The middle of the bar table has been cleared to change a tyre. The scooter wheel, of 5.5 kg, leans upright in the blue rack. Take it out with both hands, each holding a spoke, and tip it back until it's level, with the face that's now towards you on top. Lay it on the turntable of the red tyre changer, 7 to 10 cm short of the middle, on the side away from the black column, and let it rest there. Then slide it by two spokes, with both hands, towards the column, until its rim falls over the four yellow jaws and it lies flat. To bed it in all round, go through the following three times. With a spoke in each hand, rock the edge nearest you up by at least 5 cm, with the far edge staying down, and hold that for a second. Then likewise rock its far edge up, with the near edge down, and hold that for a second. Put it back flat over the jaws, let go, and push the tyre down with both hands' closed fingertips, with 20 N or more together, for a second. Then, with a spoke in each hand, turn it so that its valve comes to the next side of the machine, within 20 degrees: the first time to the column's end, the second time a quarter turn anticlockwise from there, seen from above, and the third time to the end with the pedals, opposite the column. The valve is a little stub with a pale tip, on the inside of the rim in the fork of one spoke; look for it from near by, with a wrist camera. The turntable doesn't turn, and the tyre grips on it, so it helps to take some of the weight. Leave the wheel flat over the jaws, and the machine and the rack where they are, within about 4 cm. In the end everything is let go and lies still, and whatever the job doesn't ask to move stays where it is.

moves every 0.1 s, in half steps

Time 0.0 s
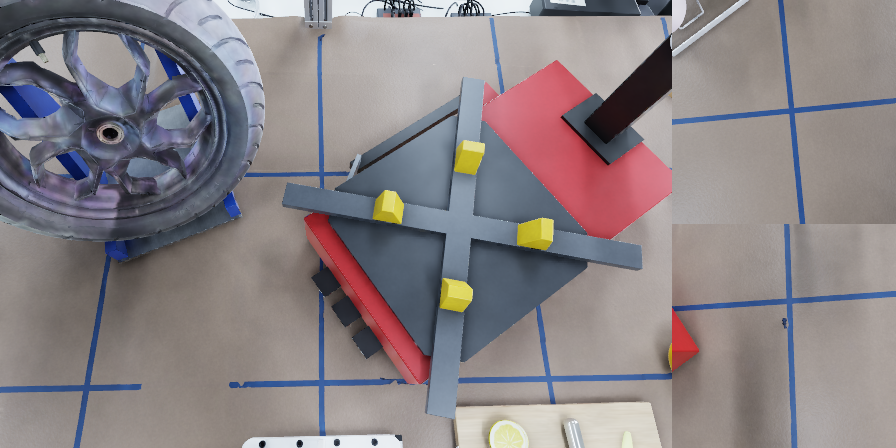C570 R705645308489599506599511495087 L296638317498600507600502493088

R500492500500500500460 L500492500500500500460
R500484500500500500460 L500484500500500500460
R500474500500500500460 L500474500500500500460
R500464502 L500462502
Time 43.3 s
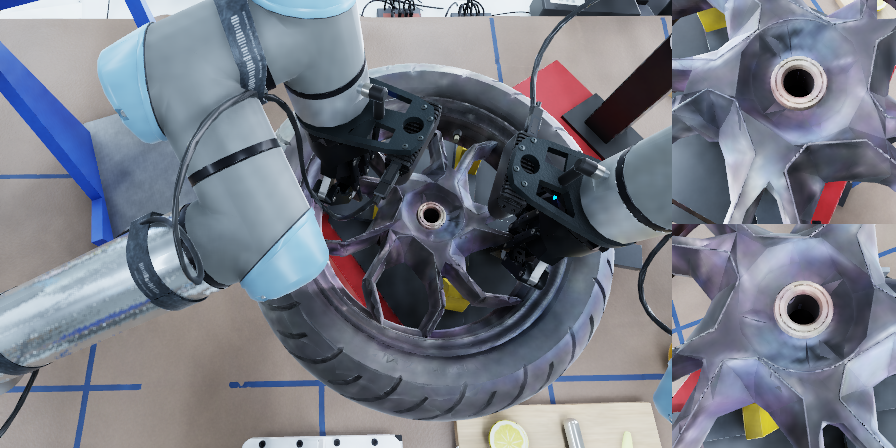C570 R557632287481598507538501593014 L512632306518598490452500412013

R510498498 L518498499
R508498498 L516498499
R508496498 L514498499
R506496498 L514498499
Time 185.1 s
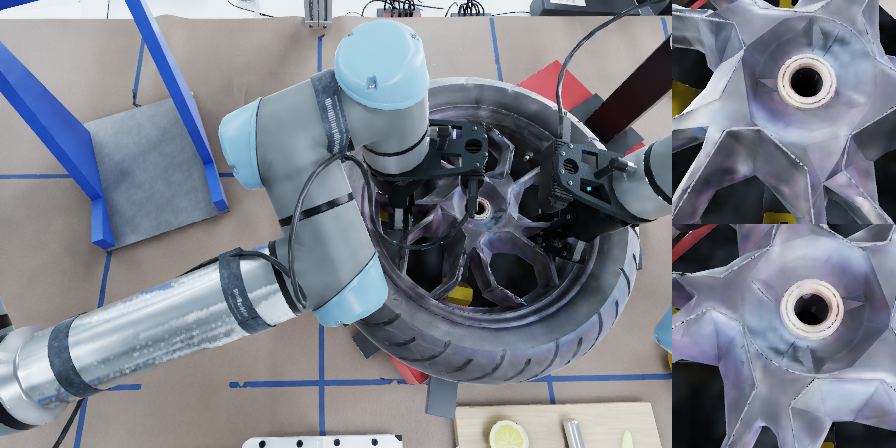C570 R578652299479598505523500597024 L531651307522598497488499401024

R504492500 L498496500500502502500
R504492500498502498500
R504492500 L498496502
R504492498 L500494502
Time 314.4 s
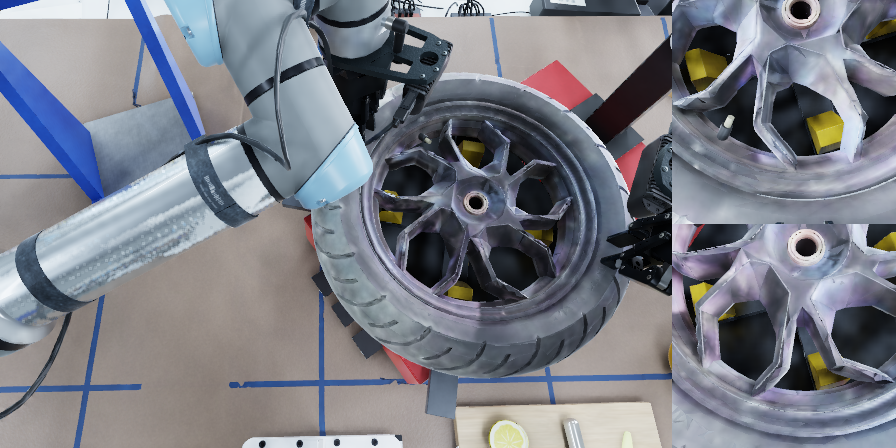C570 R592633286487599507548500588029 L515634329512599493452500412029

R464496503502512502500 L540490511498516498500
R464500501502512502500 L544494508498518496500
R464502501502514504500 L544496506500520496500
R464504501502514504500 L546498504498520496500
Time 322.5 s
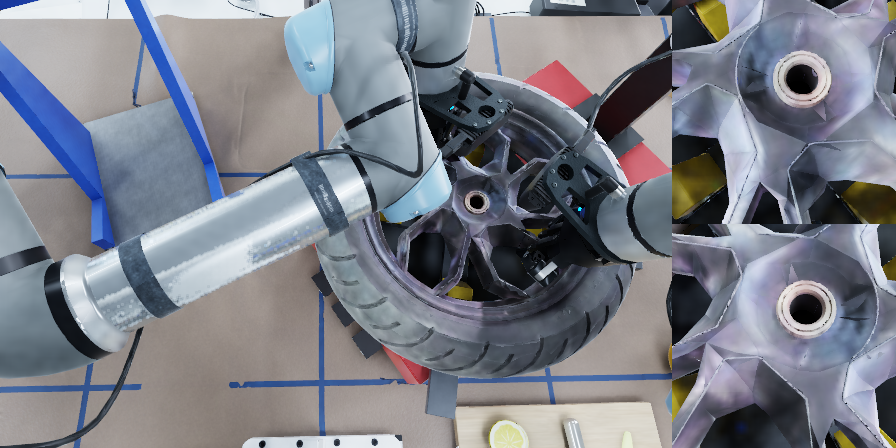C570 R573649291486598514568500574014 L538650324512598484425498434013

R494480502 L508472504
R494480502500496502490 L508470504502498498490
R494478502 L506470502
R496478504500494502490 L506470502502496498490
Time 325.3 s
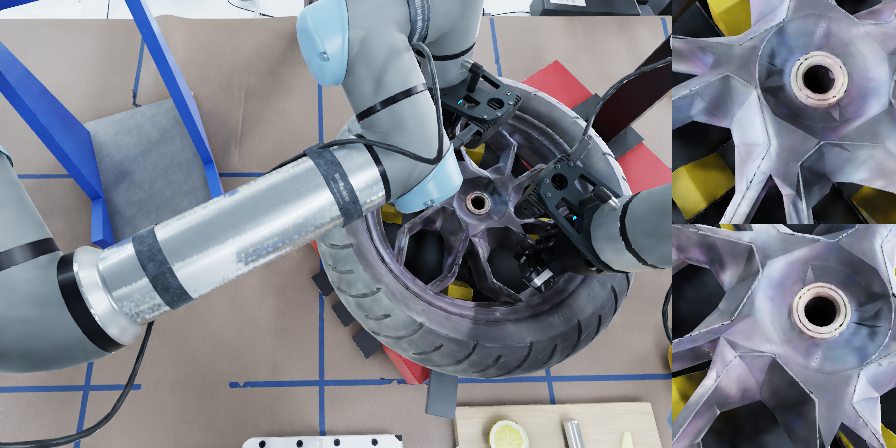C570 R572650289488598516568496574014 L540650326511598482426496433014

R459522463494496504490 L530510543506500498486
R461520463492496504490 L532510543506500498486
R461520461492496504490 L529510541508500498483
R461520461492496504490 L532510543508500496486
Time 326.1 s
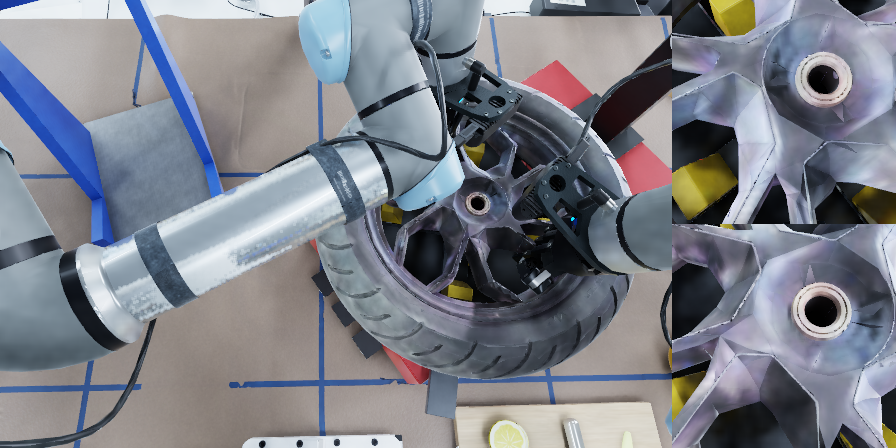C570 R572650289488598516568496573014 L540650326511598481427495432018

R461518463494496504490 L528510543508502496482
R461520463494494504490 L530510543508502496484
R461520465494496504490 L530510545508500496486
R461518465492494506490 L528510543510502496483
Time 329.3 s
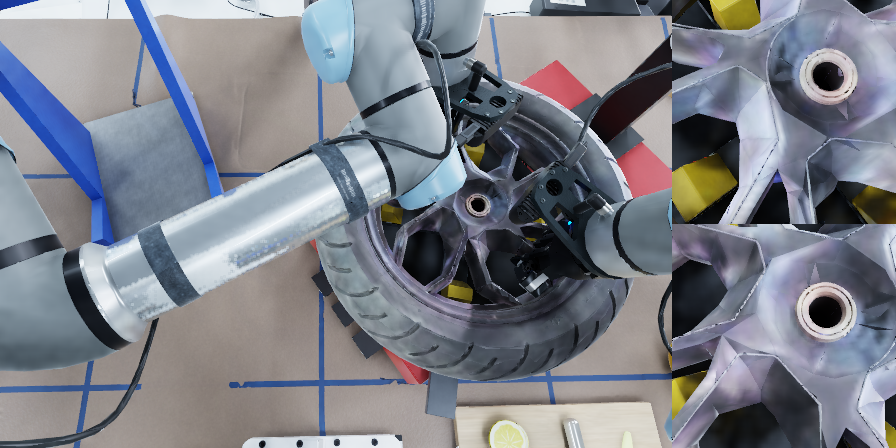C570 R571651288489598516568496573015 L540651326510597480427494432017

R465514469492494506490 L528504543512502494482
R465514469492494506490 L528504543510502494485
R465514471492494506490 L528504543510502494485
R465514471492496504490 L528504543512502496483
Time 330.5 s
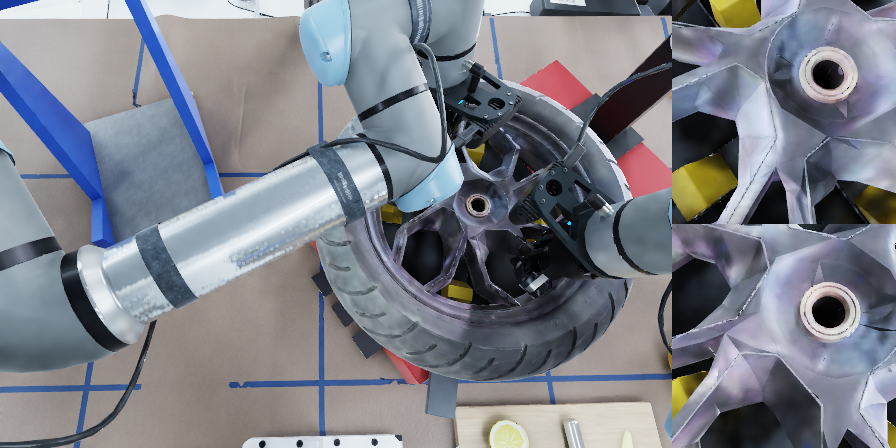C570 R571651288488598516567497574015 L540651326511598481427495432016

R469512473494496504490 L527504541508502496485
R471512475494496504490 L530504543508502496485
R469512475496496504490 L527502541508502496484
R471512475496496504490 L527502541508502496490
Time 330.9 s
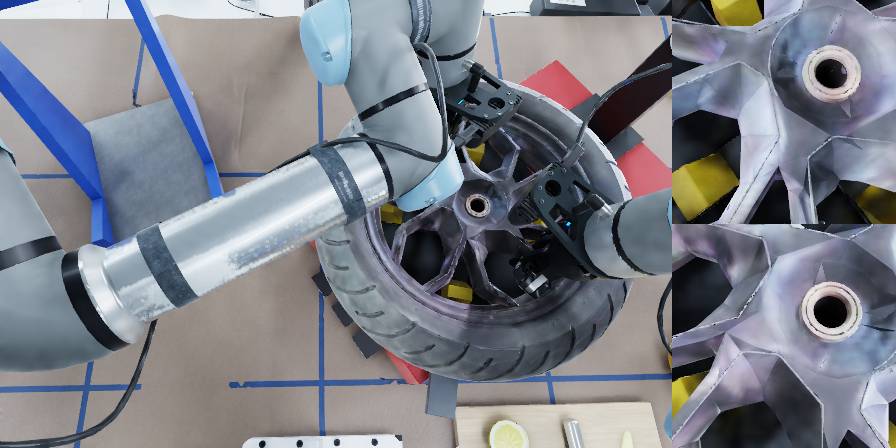C570 R571651288488598515567497574015 L540651326511598481427495432017

R471512475496496504490 L525502539508502496483
R471512475496496504490 L527502541508502496484
R473512477494496504490 L529502541508500496485
R471512475494496504490 L525500539508502496482
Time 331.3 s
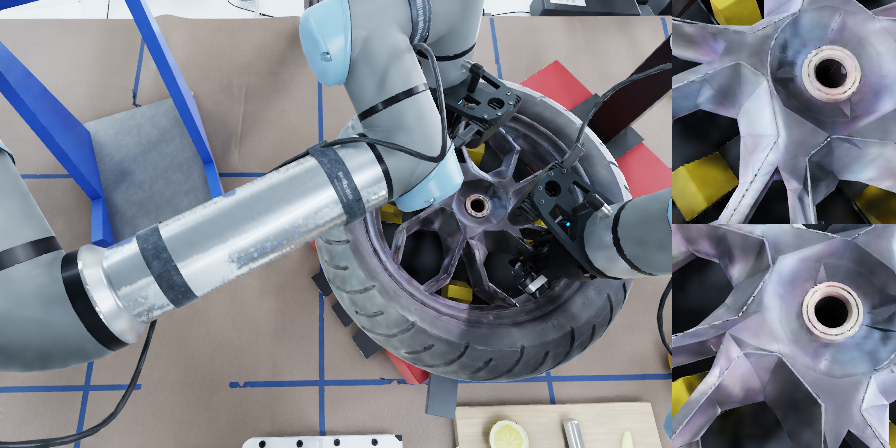C570 R570651288487598515567497574015 L540651326511598481427495432016

R471512475496498504490 L527500541508502496484
R473510477496498504490 L529502541508500496485
R473510475496496504490 L527500541508502496484
R473510477496496502490 L529502541508500496485
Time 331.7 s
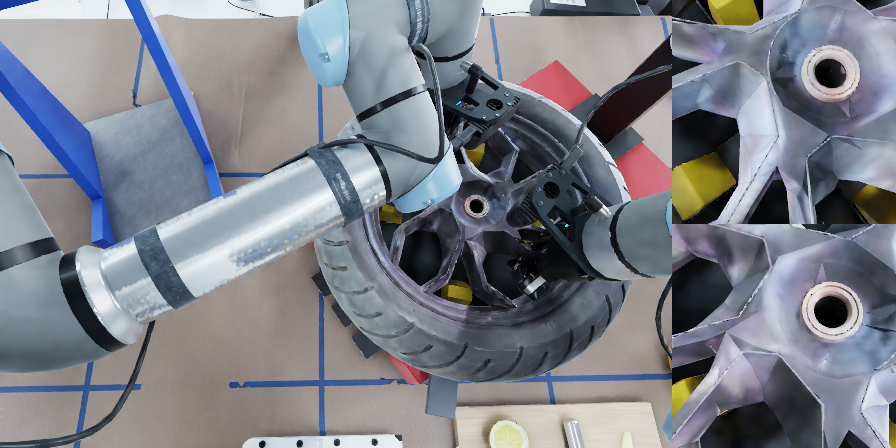C570 R570651287487598515567497574015 L540651326511598481427495432016

R475510479494496502490 L532502543508502496485
R475510479496496502490 L529500541510502496484
R475510479496496502490 L529500541508502496490
R475510479494496504490 L529500541508502496482
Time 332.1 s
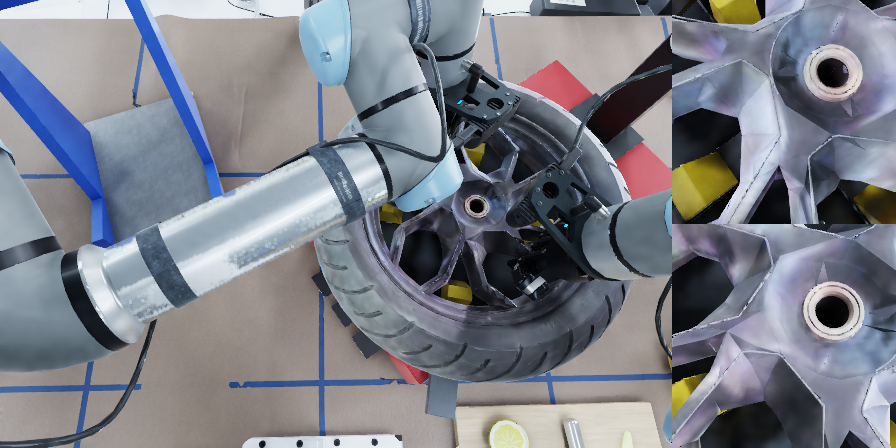C570 R570651287487598515567497574015 L540651326511598481427495432017

R475510479496496504490 L529500541508502496483
R475510479496498504490 L529500541508500496485
R475510479494498504490 L529500539510502496483
R475510479494498504490 L529500541510502496484
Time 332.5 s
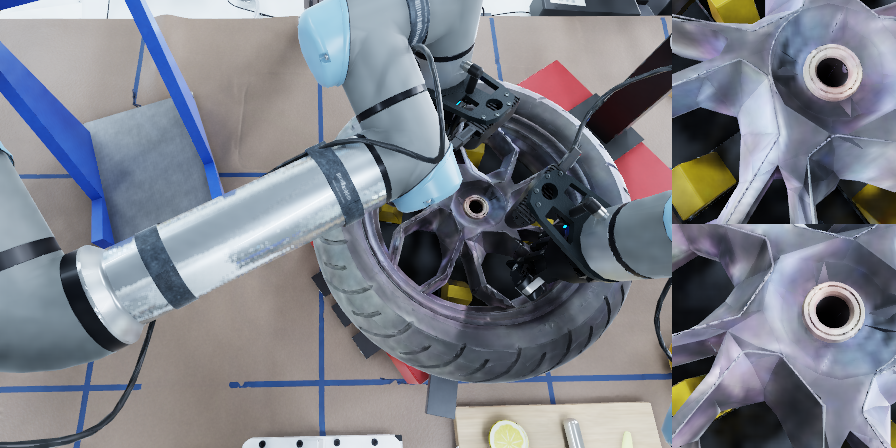C570 R570651287487598515567497574015 L540652326511598481427495432017

R477508481494496502490 L532500543508500496485
R477510479496496502490 L529498539508502496483
R477510481 L527498539508500496485
R475510479 L527498537508502496484
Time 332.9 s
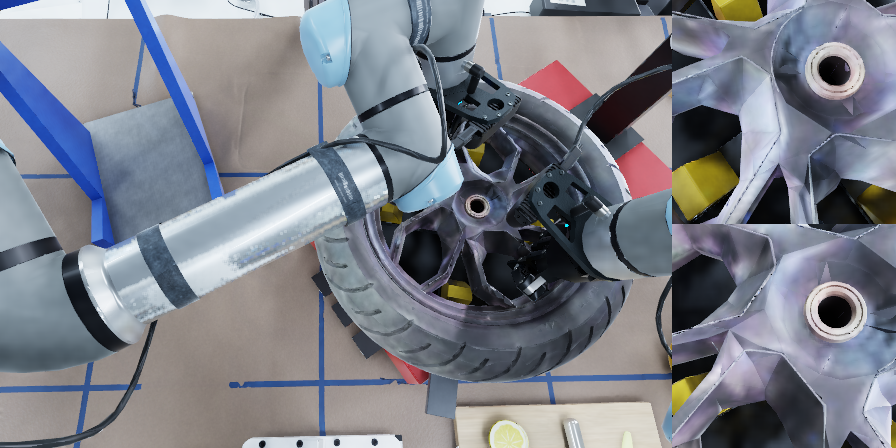C570 R570651287487598515567498574015 L540652326511598482426495432016

R475510479 L527498537506500496485
R477510481 L529498539508502496490
R475510481496498502490 L527498539508502496483
R475508481496498504490 L529498539508502496484
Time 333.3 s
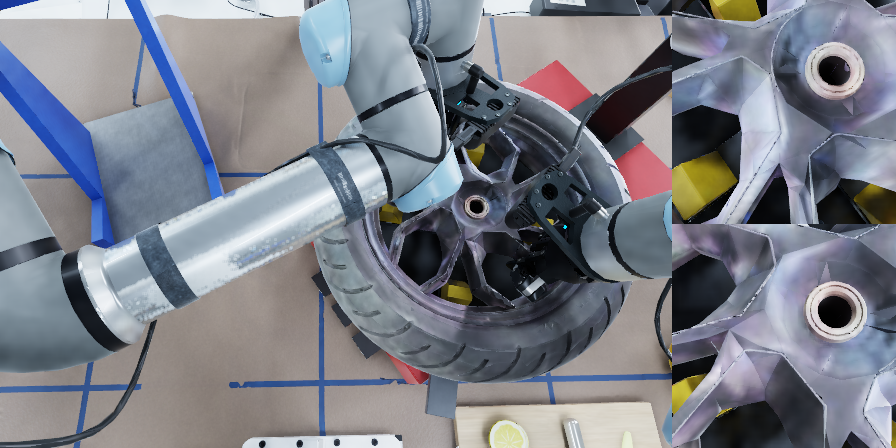C570 R570652287487598515567497574015 L540652326511598481427495432016

R477508481496498504490 L529498541508502496485
R477508481 L527496539510502496484
R477508481 L527498539508502496490
R477508481496498502490 L527496537508502496482
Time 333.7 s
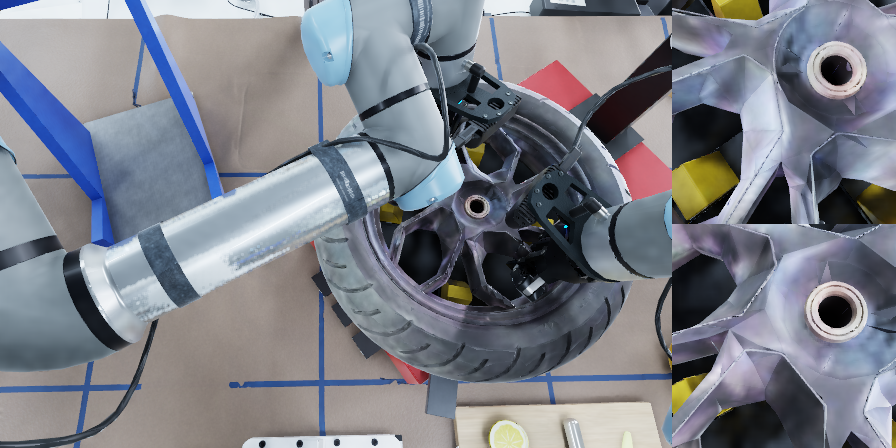C570 R570652287487598515567497574015 L540652326510598481427495432017

R477508481496496502490 L527496537508502496483
R477508481496496502490 L527498539508502496484
R477508481496496502490 L527496537508502496483
R477508481496496502490 L527496537508502496483
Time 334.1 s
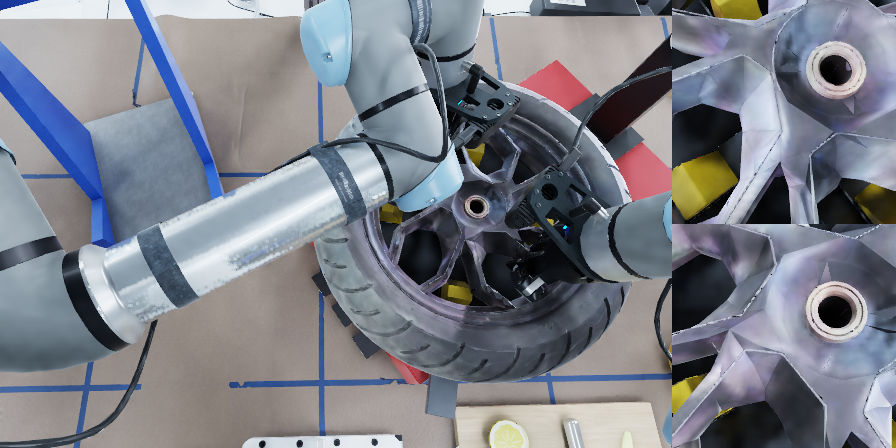C570 R570652287487598515567497574015 L540652326510598481427495432017

R477508481494496504490 L529498539508502496484
R477508481494496504490 L527496537510502496482
R477508481494496504490 L529496539510502496484
R477508483496498504514 L529498539508502496508
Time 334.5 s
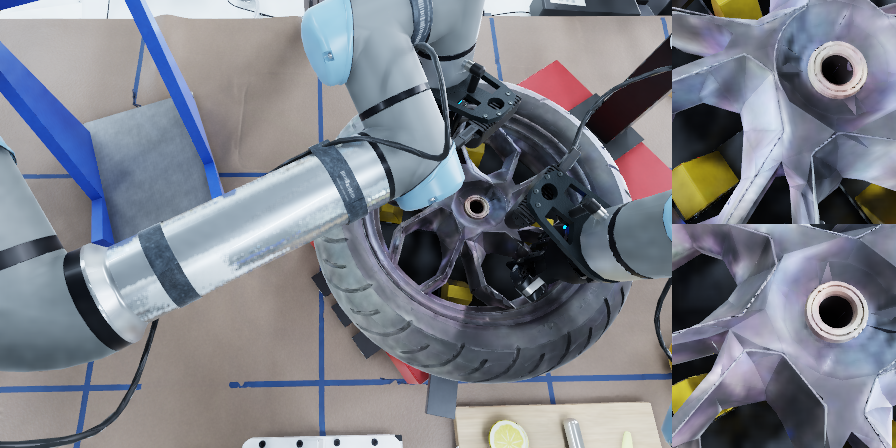C570 R570652287487598515567497574015 L540652326510598481427494432017

R500500500500500500509 L500500500500500500507
R500500500500500500509 L500500500500500500508
R504498502500500500509 L502500502500500500508
R504498504500500500506 L502500502500500500507
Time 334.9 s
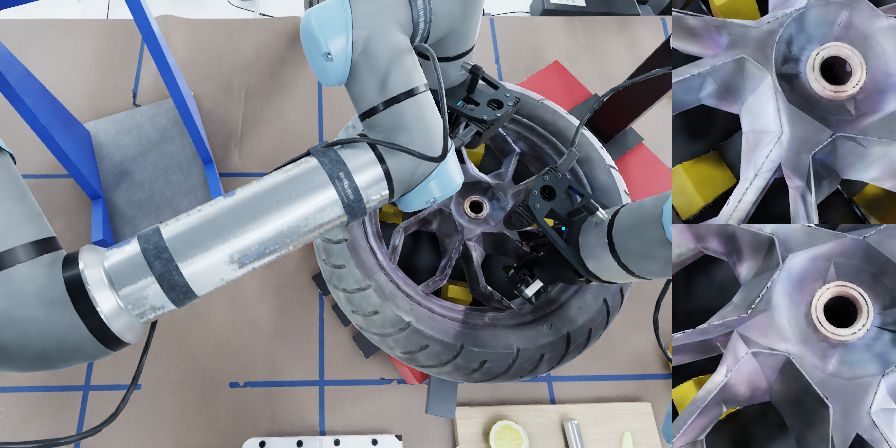C570 R569652286487598514567498574025 L540652326510598481427494432024

R506498506
R504500502
hold
hold
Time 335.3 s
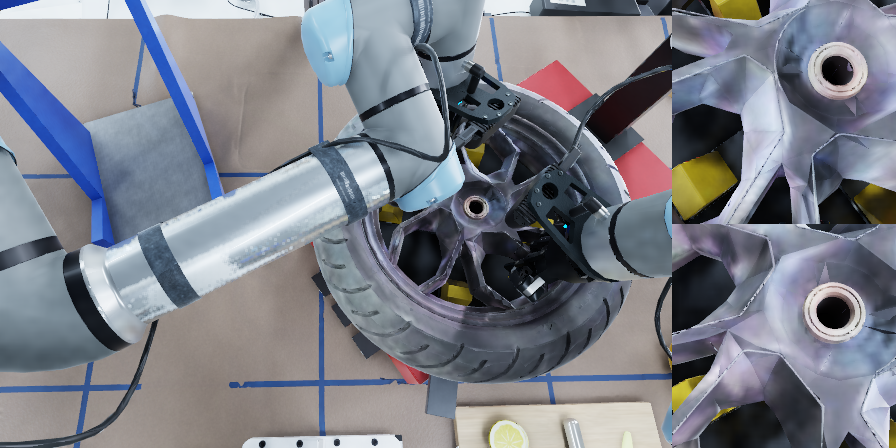C570 R570651287487598515567498574024 L540652326510598481427494432024

hold
hold
hold
hold
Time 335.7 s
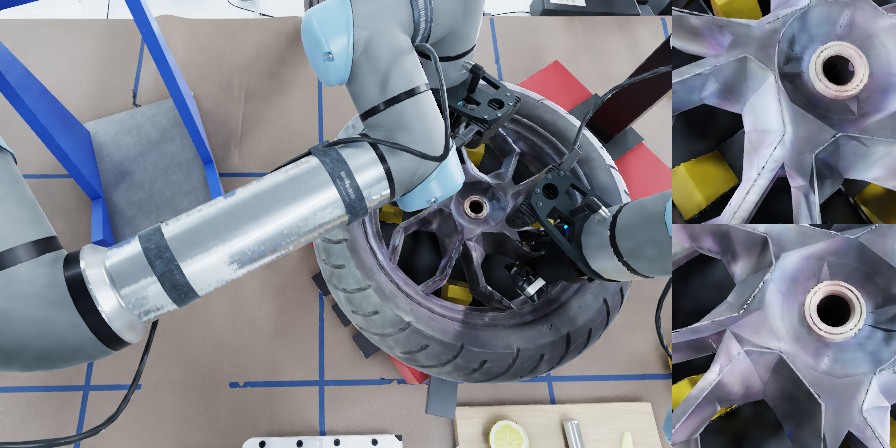C570 R570652287487598515567498574024 L540652326510598481427494432024

hold
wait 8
R502496500 L500496500
R502492500 L500492500
R502484498 L498486502
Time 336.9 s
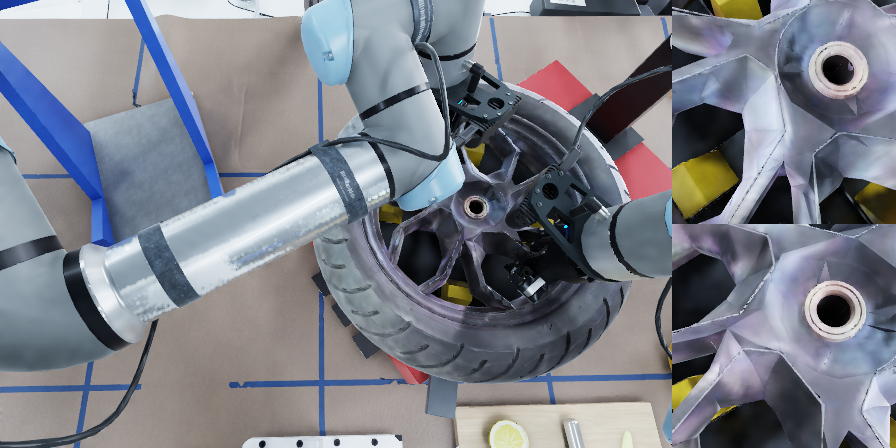C570 R570652287487598515567498574024 L540652326510598481427494432024

R504478498 L498480502
R504470496 L496472504
R506464496 L496466504
R506460494 L494460506
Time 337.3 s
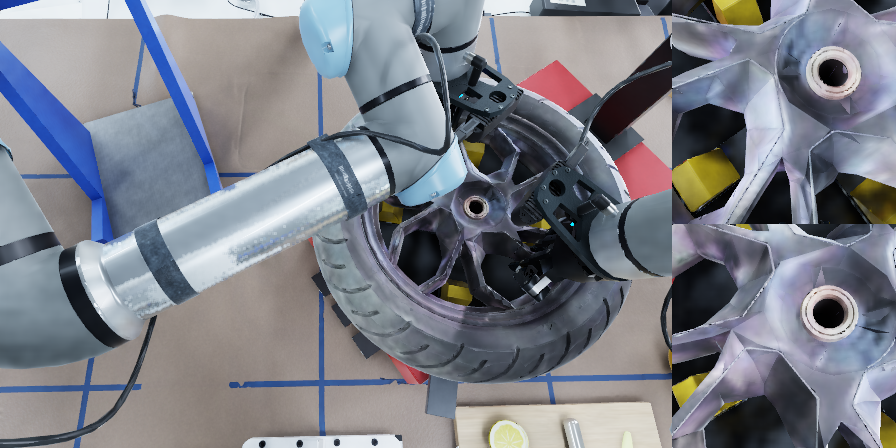C570 R570648287487598515567498574024 L539649327510598481427494432024

R506456494 L494458506
R506454494 L494456506
R506454494 L494454506
R506452494500500500505 L494454506500500500505
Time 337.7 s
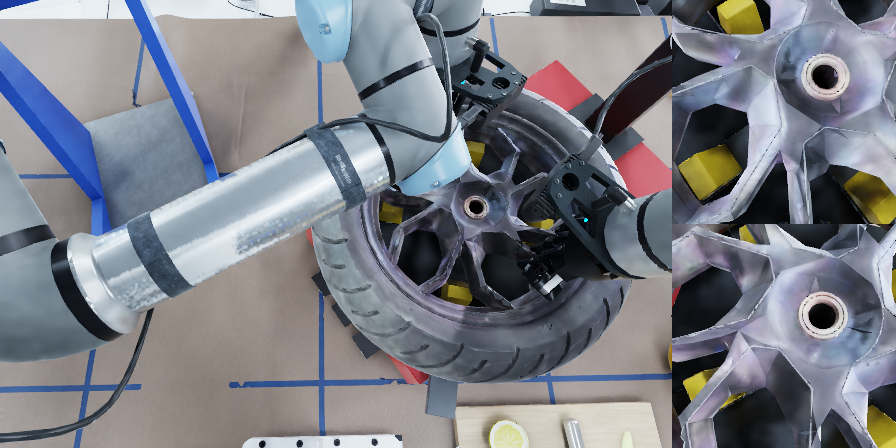C570 R571644286487598515567498574024 L539644328510598481427494432024

R506452494500500500505 L494454506500500500505
R508454496500496500505 L492456502500496498505
R512458498500494500505 L488458498500490498505
R514466503500490500500 L482466491502484498500
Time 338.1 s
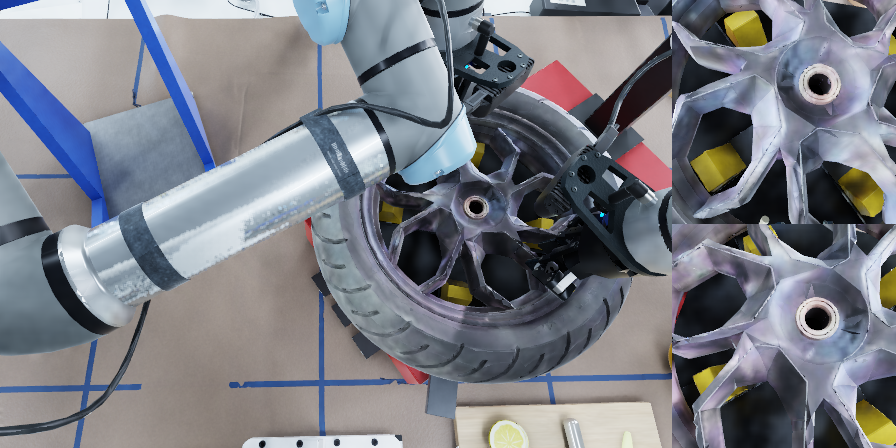C570 R572638286487598515566498575029 L538638328511598482428495431029

R516472507500486500500 L471478483502476498500
R518480513500482502500 L467486477502472498500
R521484515500480502500 L467492473502468498500
R521490517500478502500 L467496469502466500500
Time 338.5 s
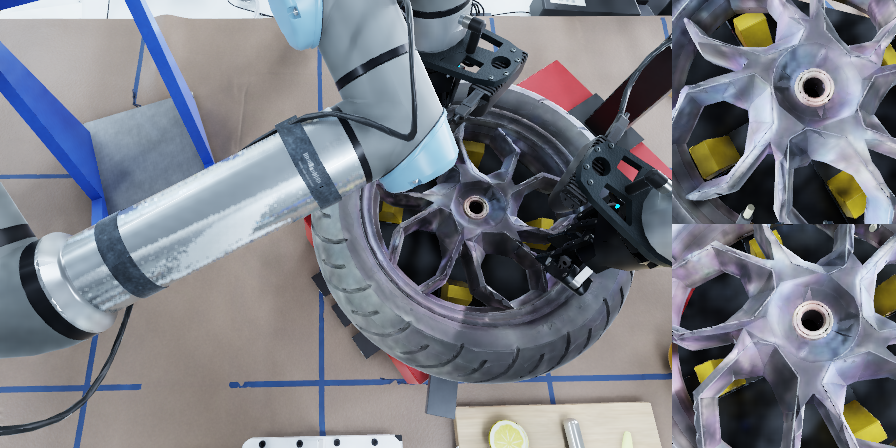C570 R574635287486598514562498578029 L535635326513598483434496425029

R521494519500478502500 L469500467502466500500
R519496521500478502500 L471502463502464500500
R519498521500478502500 L473504459502464498500
R517500521498478500500 L475506459502464498500
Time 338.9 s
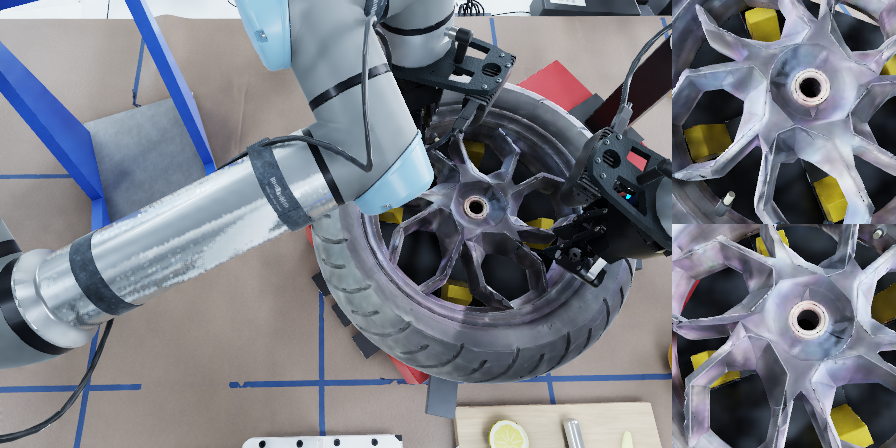C570 R576635289484598512554498584029 L531634322516598487447497415029

R517500521498478500500 L476506457502464498500
R515502523498476500500 L480508457502464498500
R513502524500476502500 L482510457502466498500
R511506526500478502500 L486514456502466500500
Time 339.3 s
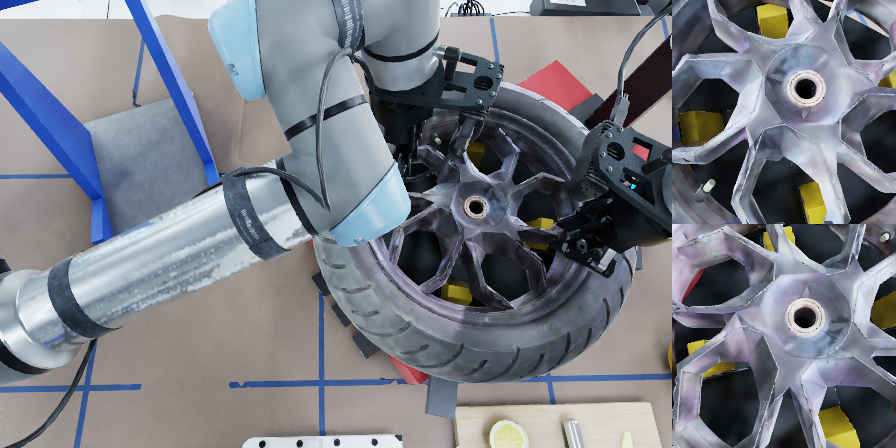C570 R578635292483598510547499588029 L529635318518598490459499409029

R511510526500478502500 L488516456502466500500
R507518522500482502500 L493524462502472500500
R503526520500484502500 L497530466502476500500
R501522514500490500500 L499528476502484500500
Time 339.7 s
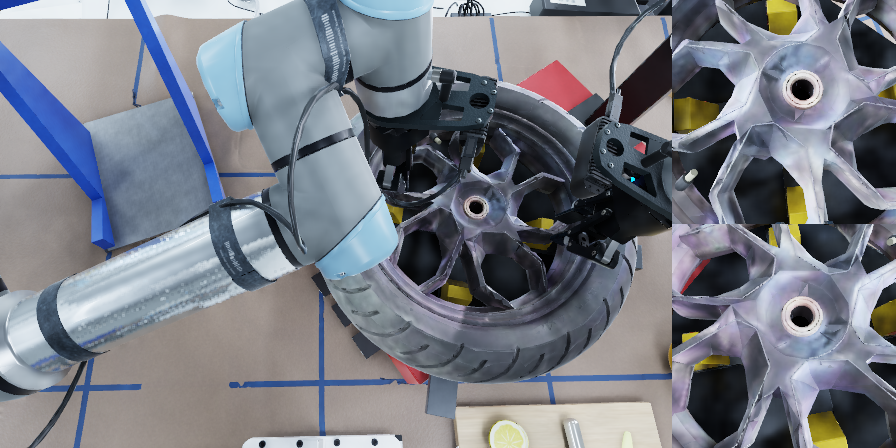C570 R580637295481598509538499592029 L528637313520598494472500404029

R496526508500494500500 L501530484500490500500
R494526506 L504532490
R494526502 L504532492
R494526502 L504534494
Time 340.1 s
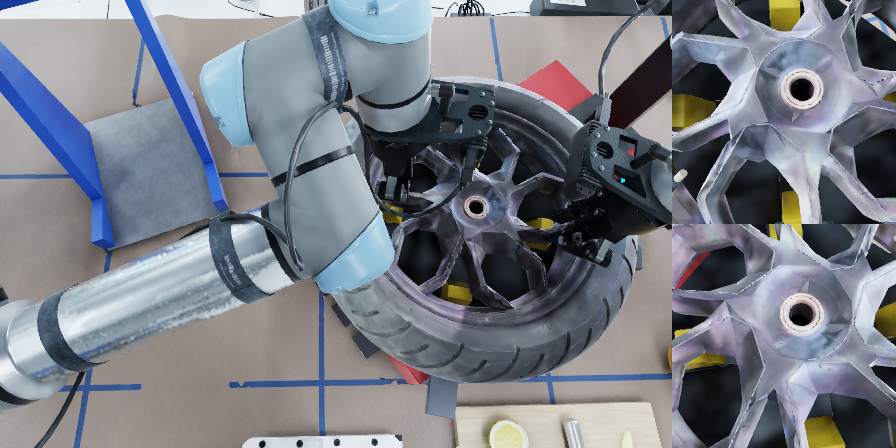C570 R579640296481598508537499593029 L528639312520598495475500403029

R494526502 L504534496
R494524500 L504532496
R494522500 L504530496
R496522500 L504528496
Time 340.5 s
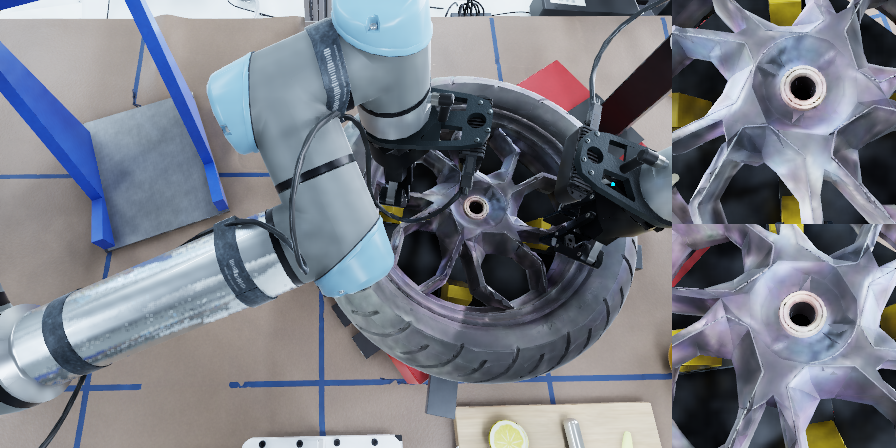C570 R579643296481598508537499593029 L529642311520598495475500403029

R496520500 L502526496
R496518500 L502524496
R496516500 L502522496
R496516500 L502522498
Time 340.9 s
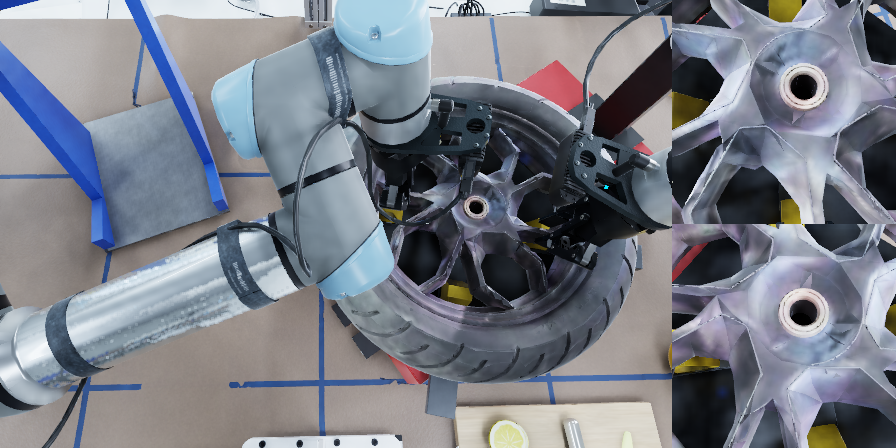C570 R578645296481598508537499593029 L530645311520598495475500403029

R498514500 L502520498
R498512500 L500518498
R498510500 L500516498
R498510500 L500516496
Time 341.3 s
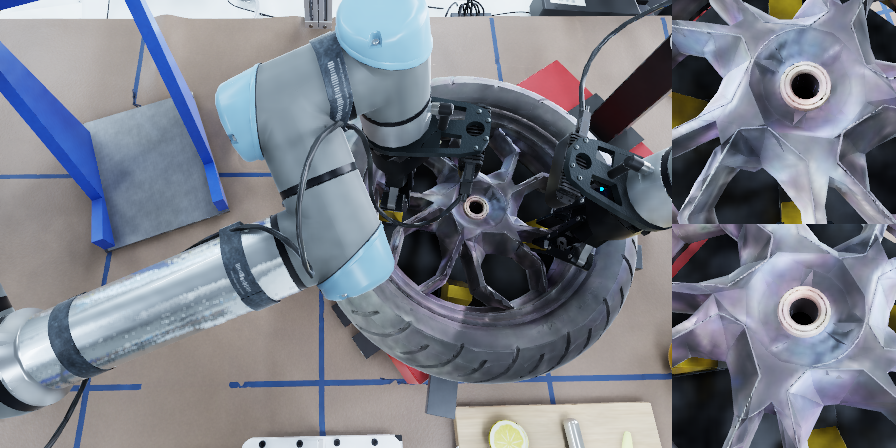C570 R578646296481598508537499593029 L530646311520598495475500403029

R498510500 L500516496
R498510498 L500516496
R498508498 L500516496
R498508498 L500516498
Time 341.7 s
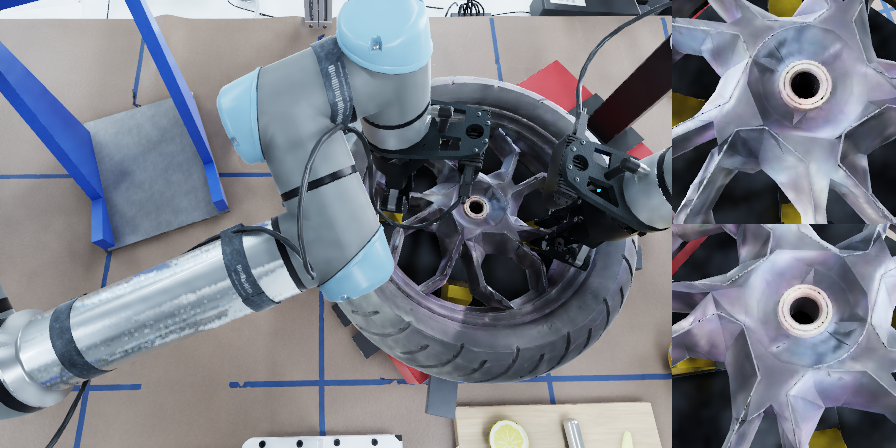C570 R578647296481598508537499593029 L530647311520598495475500403029

R498508500 L500516498
R498508500 L500514498
R498510500 L500514496
R498510500 L500514496
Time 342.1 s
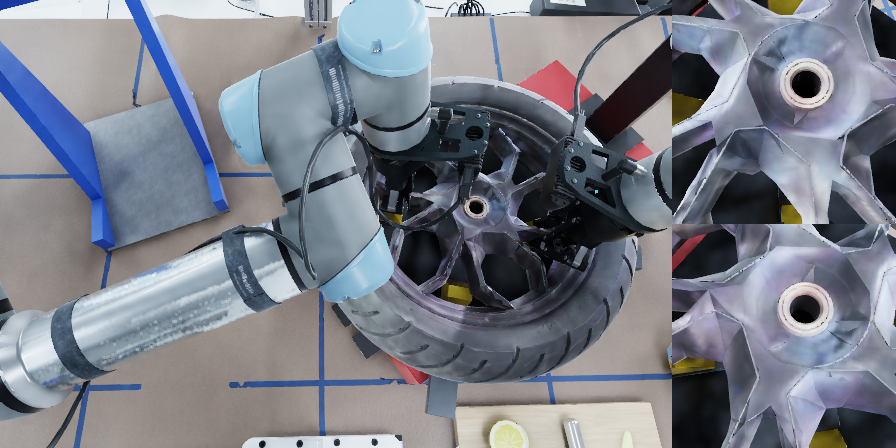C570 R578648296481598508537499593029 L530648311520598495475500403029

R498508500 L500514496
R498506500 L500514496
R498504498 L500512498
L500510498
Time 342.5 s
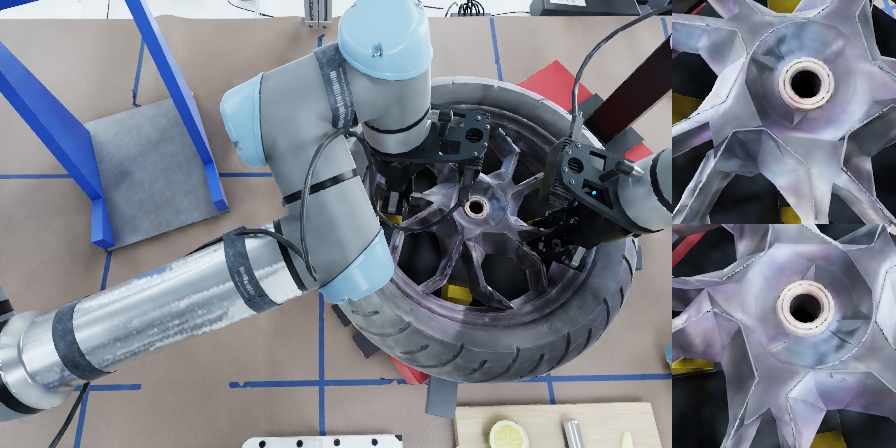C570 R577649296481598508537499593029 L530649311520598495475500403029

L498508498
L498508498
L498506498
L498506498
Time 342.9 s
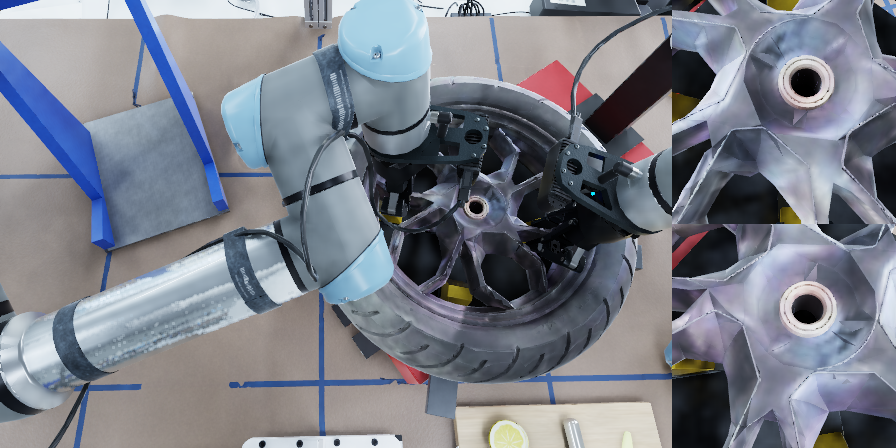C570 R577649296481598508537499593029 L530649311520598495475500403029

hold
hold
hold
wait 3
R500502500500500500495 L502500500500500500495
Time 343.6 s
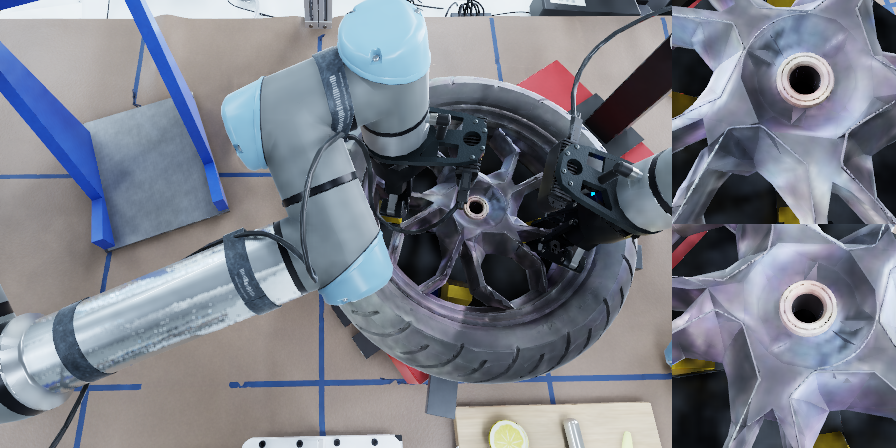C570 R577649296481598508537499593029 L530650311520598495475500403029

R498504500500500500495 L502500498500500500495
R498504500500500500495 L502502496500500500495
R498506500500498500490 L502504496500500500490
R498508500500498500495 L502504498500500500494
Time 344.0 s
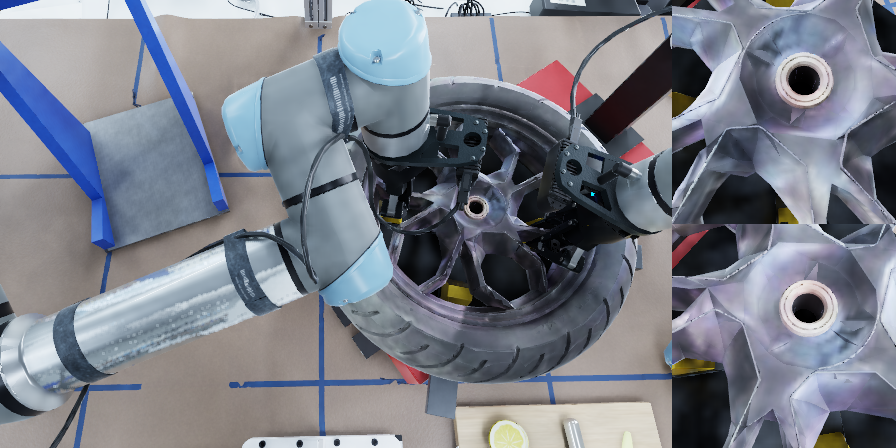C570 R577650296481598508536499593024 L530650310520598495476500403024

R498504500500500500493 L502502498500500500493
R498502500500500500493 L500500500500500500493
R498500502500500500494 L500500500500500500493
R500500502500500500494 L500498500500500500495
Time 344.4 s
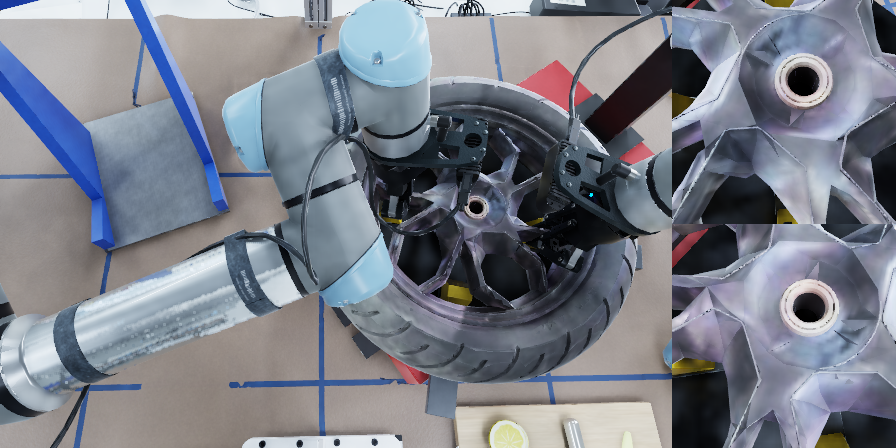C570 R577650296481598508536499593018 L530650310520598495476500403018

R500500500
hold
hold
hold
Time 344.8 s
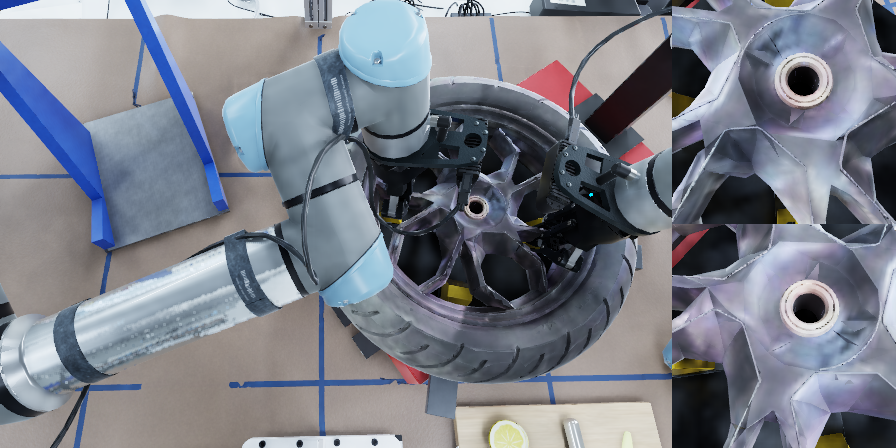C570 R577650296481598508536499593014 L530650310520598495476500403014

R500500500500500500486 L500498500500500500486
R500500500500500500486 L500498500500500498486
R500500500500500500486 L500500500500500498486
hold
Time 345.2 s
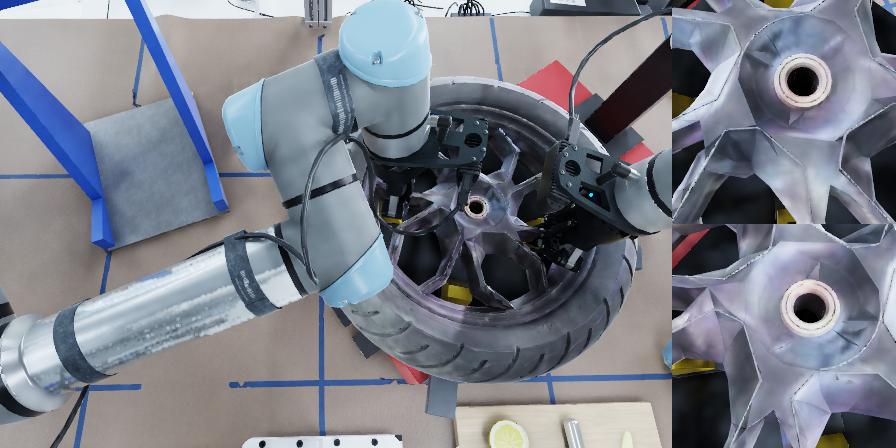C570 R577650296481598508536499593014 L530650310520598495476500403013

L500500500500500500487
L500500500500500500487
L500500500500500500487
R500498502 L502498500
R498496502 L502494500
R498496502 L504492502
R498494502 L506490502
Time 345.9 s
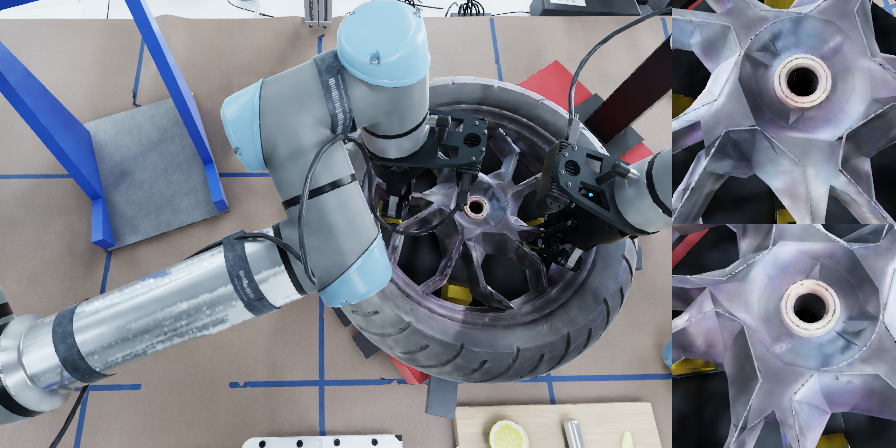C570 R577650296481598508536499593014 L530650310520598495476500403013

R496492502 L506488502
R496490502 L508486502
R496488502 L508482502
R496486502 L508480504
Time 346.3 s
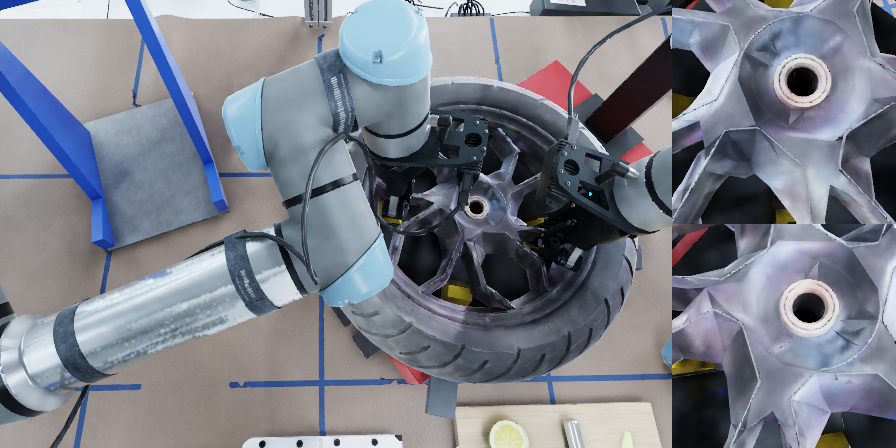C570 R577650296482598508536499593014 L530650310520598494476499403013

R496484502 L508478504
R496482502 L506478504
R494482502 L506474504
R494480502 L506472506
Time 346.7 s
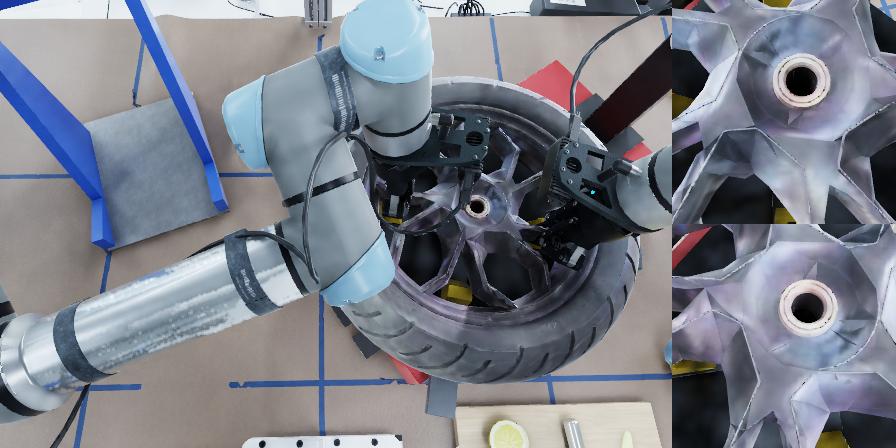C570 R577649296482598508537499593014 L530649310519598494476499403013

R494480502 L508472506
R496478502 L508470506
R496478502 L508470506
R496478502 L508470504
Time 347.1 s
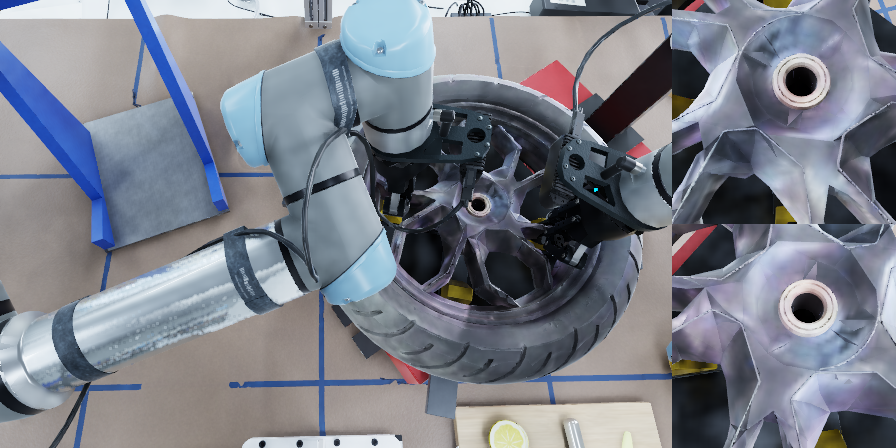C570 R577647296482598508537499593014 L530648310519598494476499403013

R496478502500498502490 L508472504
R496480504500496502490 L506472502502498498490
R496480506500494502490 L506474500502496498490
R496482508502492502490 L506474498502492498490
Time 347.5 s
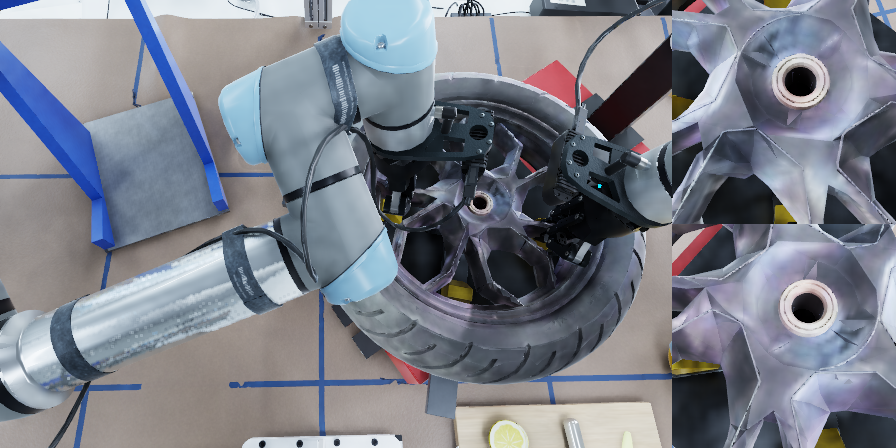C570 R577646297482598507535500593014 L530646310519598494477499403013

R498484512502488502490 L506476498502488498490
R499484514502486502490 L506478496502486498490
R499486518502480502490 L504484492502482498490
R501490522500478502490 L504488488502480498490
